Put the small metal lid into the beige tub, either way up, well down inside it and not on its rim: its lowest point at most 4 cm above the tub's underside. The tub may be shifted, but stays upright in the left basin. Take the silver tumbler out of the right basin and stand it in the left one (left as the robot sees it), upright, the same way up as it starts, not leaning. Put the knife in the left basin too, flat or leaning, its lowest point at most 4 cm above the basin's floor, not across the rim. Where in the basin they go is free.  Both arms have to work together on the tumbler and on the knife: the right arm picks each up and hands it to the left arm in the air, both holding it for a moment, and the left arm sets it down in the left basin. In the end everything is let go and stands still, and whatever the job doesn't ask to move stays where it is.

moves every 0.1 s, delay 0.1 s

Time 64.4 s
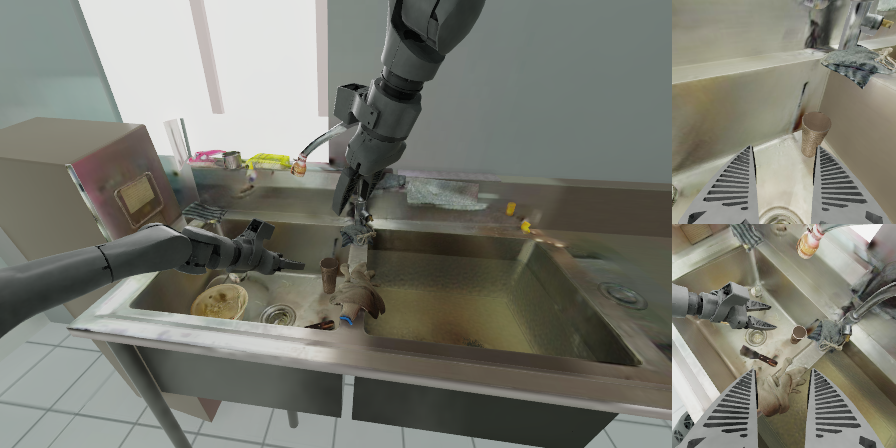C530 R509554378477589540572487568069e589475303 L468626424545561566584497446080e394539296 E500530

B499519481
B499519480
B499519480
B498519480
B498519480
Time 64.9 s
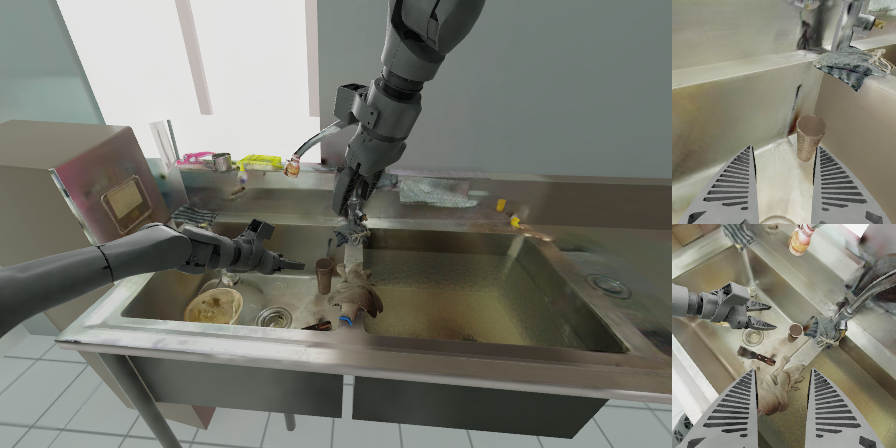C530 R506561376477589540571487569069e587481301 L465632421544561566584497446080e392545293 E500530

B498519480
B499519480
B499519480
B499519480
B499519480
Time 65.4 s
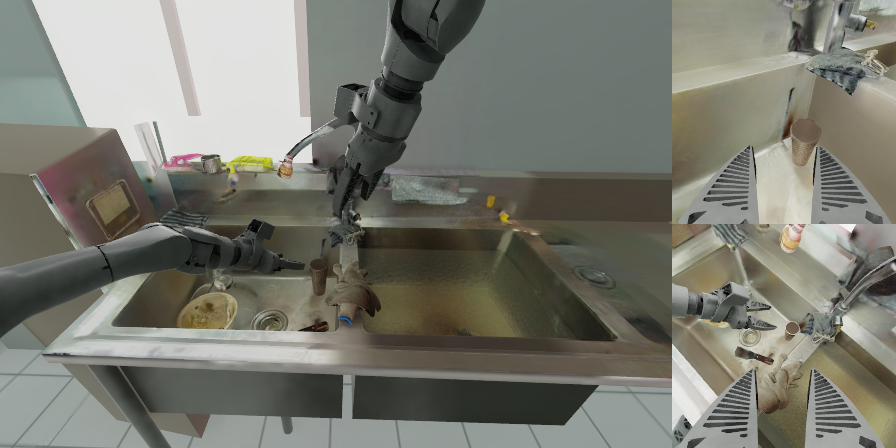C531 R506565376477589541572487568069e587485301 L466636422545561566584497445080e391550295 E500530

B499519480
B498519481
B498519481
B498514486
B498510492
